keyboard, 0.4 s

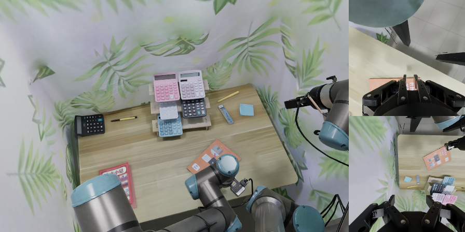R 440 779 527, -12 87 48, -97 1 -26, 88. L 202 1132 327, 8 99 7, -76 10 -65, 25. Camera 1201, 0 86 51, 100 0 0

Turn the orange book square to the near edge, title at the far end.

R> a25 f47 w38 k5 q5 j1 L> x1
